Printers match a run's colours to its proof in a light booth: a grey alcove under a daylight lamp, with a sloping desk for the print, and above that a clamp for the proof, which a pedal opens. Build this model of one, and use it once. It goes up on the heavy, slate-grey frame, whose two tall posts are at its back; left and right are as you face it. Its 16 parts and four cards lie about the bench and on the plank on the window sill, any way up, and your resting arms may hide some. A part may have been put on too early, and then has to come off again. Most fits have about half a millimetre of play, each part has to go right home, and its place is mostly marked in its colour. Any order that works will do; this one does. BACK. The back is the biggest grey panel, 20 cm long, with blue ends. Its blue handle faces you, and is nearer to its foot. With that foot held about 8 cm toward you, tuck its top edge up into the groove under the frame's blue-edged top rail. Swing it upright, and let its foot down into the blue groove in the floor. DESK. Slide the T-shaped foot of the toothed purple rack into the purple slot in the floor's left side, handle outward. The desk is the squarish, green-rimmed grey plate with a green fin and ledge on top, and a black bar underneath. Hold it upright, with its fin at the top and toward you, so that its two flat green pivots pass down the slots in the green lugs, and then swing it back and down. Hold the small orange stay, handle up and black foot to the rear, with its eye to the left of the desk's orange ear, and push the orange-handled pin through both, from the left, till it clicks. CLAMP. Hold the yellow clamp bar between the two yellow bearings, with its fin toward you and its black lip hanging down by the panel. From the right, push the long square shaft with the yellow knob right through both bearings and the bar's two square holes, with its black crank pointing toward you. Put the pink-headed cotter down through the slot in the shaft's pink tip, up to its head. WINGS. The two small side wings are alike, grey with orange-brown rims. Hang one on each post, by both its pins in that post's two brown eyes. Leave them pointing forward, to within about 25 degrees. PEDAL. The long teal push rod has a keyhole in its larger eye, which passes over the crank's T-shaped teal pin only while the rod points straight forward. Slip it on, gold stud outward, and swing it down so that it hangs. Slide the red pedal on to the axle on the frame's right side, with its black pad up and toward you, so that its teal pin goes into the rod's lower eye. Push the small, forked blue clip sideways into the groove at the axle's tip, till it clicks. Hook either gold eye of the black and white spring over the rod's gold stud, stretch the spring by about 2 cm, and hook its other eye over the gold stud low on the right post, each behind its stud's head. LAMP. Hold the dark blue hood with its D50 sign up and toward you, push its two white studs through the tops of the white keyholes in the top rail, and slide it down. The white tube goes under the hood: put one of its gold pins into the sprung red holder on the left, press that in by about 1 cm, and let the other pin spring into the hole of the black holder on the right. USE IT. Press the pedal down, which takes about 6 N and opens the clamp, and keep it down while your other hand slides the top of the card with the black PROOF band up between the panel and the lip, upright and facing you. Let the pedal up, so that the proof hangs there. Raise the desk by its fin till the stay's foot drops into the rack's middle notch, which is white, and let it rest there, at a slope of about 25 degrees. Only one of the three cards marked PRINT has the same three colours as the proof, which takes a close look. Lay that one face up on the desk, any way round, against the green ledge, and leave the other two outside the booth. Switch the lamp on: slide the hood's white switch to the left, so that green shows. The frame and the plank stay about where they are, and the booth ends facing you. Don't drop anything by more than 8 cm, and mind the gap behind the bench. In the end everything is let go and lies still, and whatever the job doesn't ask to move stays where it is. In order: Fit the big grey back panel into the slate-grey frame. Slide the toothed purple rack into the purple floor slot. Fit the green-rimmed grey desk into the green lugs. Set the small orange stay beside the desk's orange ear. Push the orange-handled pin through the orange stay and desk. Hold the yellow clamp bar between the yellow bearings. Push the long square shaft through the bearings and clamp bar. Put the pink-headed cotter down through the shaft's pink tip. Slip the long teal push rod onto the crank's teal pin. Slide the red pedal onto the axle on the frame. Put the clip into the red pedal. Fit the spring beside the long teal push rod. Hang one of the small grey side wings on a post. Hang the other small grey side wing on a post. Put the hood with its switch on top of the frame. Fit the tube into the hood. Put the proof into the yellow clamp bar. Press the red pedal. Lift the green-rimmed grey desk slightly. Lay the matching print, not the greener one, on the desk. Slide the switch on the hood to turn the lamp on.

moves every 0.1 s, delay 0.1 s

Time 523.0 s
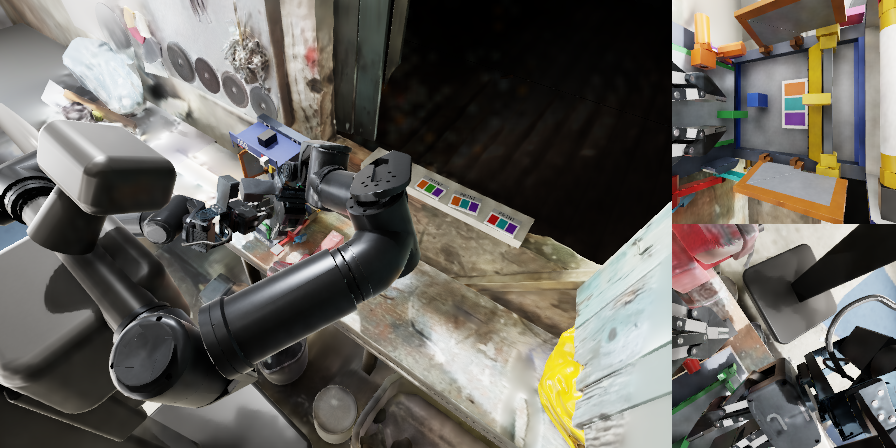C551 R464683390461591488469499595000e519597326 L457687422561535571576501435025e338669393

hold
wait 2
L503501503
L505502506
L506503507
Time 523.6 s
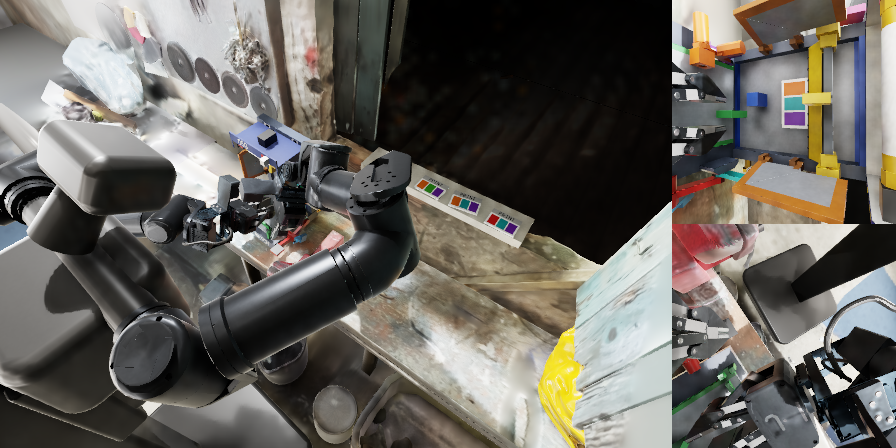C551 R464683390461591488469499595000e519597326 L457687422561535571576501435025e338669393

L506503507
L505502505500499499500
L504502505
L504502505
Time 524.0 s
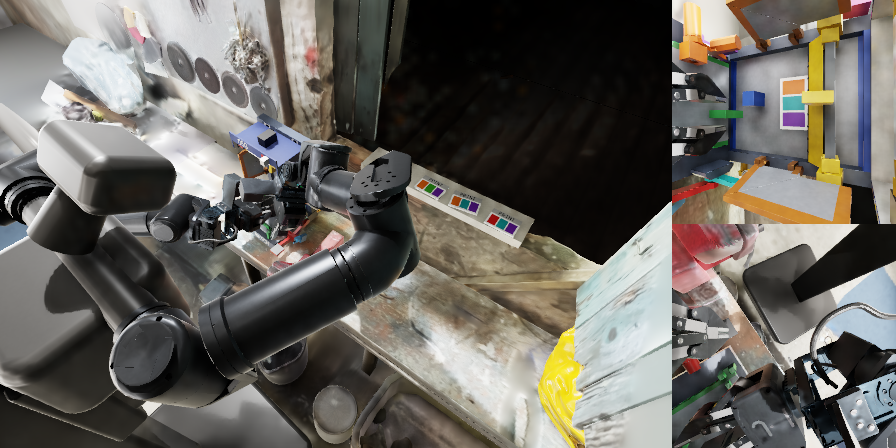C551 R464683390461591488469499595000e519597326 L460688425561534572576501435025e340670393

L504502505
L504502504
L503502504
L503501504
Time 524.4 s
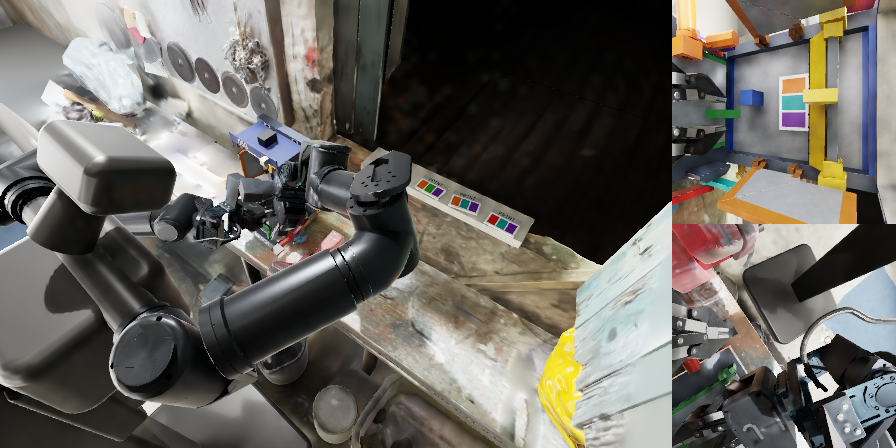C551 R464683390461591488469499595000e519597326 L461689426561534572576501435025e342670393

L502501504
L502501503
L502501502
L503501502
